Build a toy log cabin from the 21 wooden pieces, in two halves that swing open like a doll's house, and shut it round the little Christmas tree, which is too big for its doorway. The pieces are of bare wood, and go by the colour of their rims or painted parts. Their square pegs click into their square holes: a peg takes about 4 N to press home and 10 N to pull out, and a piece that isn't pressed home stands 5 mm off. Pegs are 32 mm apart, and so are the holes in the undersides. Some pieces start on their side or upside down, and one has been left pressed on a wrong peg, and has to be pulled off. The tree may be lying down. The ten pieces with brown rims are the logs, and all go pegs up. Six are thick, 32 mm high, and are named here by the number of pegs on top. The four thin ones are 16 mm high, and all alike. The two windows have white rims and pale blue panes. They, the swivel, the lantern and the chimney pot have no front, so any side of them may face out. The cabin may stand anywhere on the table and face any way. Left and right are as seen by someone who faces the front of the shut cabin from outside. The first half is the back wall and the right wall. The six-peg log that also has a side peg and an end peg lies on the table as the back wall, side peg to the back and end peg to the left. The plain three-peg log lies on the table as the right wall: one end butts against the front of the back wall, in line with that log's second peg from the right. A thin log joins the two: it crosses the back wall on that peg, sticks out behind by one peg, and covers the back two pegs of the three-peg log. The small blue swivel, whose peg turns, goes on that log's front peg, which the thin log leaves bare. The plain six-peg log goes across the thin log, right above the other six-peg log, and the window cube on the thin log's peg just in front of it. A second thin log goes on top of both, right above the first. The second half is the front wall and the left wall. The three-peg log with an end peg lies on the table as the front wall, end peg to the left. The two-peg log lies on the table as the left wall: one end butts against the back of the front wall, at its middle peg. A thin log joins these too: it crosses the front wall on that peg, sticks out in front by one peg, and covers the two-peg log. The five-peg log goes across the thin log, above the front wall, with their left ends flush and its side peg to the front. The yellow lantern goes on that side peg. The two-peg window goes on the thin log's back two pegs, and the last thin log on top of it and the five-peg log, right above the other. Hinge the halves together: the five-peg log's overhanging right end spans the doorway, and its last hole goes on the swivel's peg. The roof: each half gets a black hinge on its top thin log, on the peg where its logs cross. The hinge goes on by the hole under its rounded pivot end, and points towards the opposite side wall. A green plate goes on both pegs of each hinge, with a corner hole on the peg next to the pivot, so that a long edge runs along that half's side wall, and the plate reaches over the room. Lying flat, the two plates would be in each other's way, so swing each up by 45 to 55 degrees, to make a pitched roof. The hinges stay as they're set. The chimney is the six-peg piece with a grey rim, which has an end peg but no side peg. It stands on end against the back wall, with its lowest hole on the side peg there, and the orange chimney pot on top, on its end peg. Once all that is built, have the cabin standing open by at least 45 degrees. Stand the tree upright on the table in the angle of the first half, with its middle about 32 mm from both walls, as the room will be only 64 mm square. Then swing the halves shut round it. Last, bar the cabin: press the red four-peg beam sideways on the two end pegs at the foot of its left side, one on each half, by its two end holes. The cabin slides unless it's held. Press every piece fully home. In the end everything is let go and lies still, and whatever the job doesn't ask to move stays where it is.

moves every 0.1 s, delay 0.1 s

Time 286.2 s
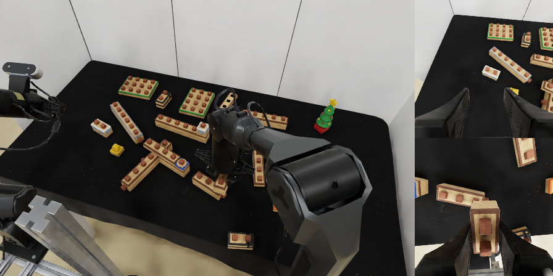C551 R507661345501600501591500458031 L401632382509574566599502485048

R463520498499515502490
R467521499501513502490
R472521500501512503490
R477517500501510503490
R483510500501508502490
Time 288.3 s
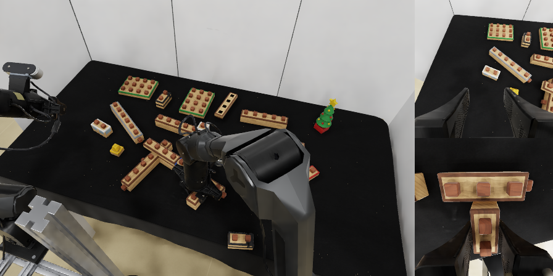C551 R493679344500600500581500441031 L401632382509574566599502485048

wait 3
R501502502
R501504503
R502507504501500500490
R503508504
R504509503
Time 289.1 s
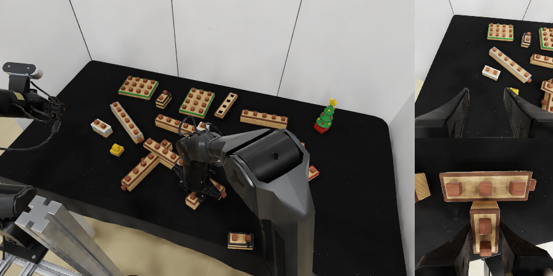C551 R493680345499600501580502441031 L401632382509574566599502485048

R504509503
R504508502
R504507502
R504505501
R504504501
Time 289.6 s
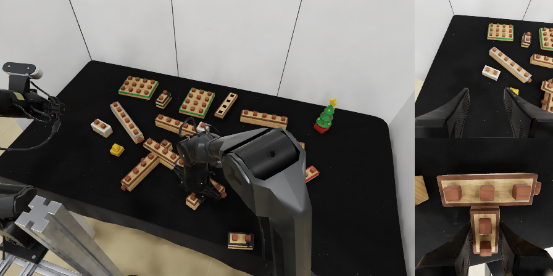C551 R493682345499600501580502440031 L401632382509574566599502485048

R504504500
R503503500
R503503500
R502502501
hold
hold
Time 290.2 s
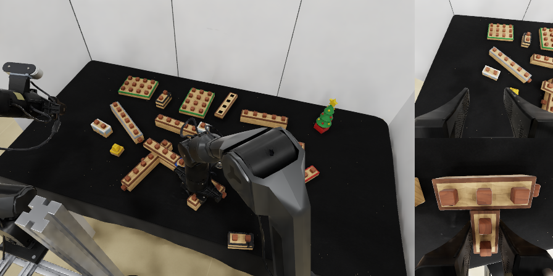C551 R494683345499600500580501440031 L401632382509574566599502485048

hold
hold
R500499501501500500507
hold
hold
hold
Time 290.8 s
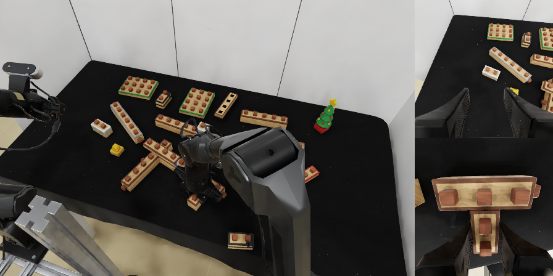C551 R494683346499600501580501440031 L401632382509574566599502485048

hold
R500500499500500500514
hold
R499499500500500500494
R499499500500500500487
R500499500500500500493
